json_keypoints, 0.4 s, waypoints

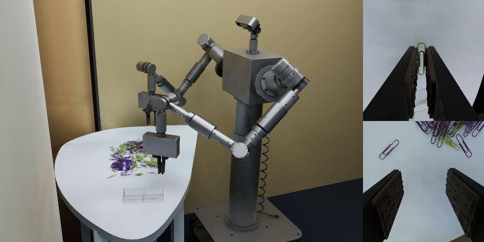R 408 -232 108, 1 0 -100, 64 -77 1, 39. L 505 243 69, 1 -1 -100, -79 61 -1, 7. Camera 938 1675 839, -32 -88 -34, -94 34 0
{"right": {"points": [407.1, -231.9, 228.0, 389.3, -209.1, 107.9, 427.3, -254.7, 108.2]}, "left": {"points": [504.6, 244.1, 189.4, 494.9, 251.1, 69.2, 515.9, 234.9, 69.5]}}

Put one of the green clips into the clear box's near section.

{"right": {"points": [407.2, -231.9, 228.0, 389.2, -209.0, 107.8, 427.5, -254.9, 108.2]}, "left": {"points": [554.9, 330.4, 188.5, 545.1, 332.9, 68.4, 566.7, 325.9, 68.6]}}
